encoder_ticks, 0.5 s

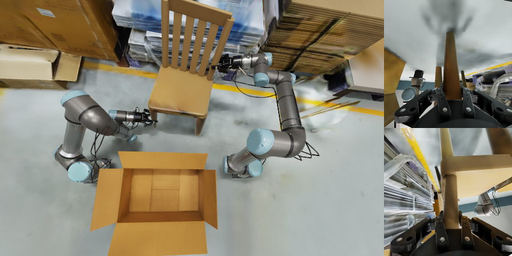R joints 82 -78 87 -96 -21 -83, 619 -242 535, 11 93 -36, -97 18 16, 43. L joints 47 -46 131 -236 -129 16, 382 133 182, 6 -92 -38, 100 9 -5, 45. Camera 3 -4 1330, 25 -12 -96, -3 -99 11
2981,1161,3039,955,1808,1101,43,2584,1524,3540,-638,576,2235,45

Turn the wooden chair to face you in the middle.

2994,1221,2944,1076,1807,1009,3,2538,1535,3563,-709,662,2182,5
